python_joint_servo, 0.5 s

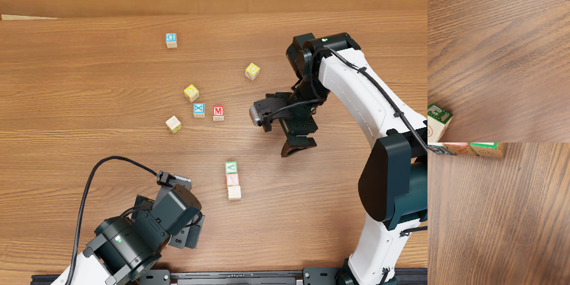R joints 14 119 98 -81 -22 -91, 327 -105 102, -27 32 -91, 95 24 -20, 97. L joints -47 52 35 -54 -11 -27, 150 132 100, 36 -11 -93, -31 -95 -1, 97. Camera 68 36 788, 33 1 -94, -1 -100 -2
right.servo_j([0.242, 2.077, 1.713, -1.420, -0.391, -1.594])
right.gripper.move(0.097)
left.servo_j([-0.817, 0.913, 0.619, -0.947, -0.192, -0.476])
left.gripper.move(0.097)

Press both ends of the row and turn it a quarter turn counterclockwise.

right.servo_j([0.216, 2.031, 1.705, -1.440, -0.387, -1.592])
right.gripper.move(0.098)
left.servo_j([-0.760, 0.878, 0.671, -0.990, -0.197, -0.420])
left.gripper.move(0.098)
